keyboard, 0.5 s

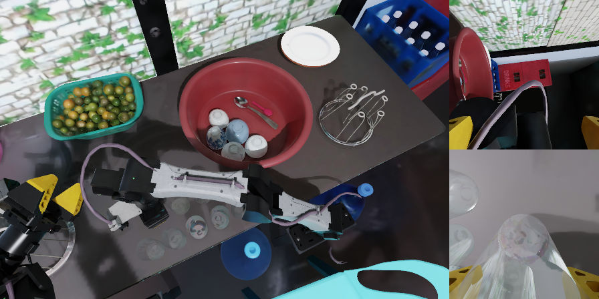R -211 702 129, -17 98 -10, -58 -1 82, 61. L -316 472 133, 51 -7 86, 4 -99 -10, 84. Camera 808, 0 91 41, 100 0 0

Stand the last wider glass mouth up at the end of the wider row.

R> s1 x11
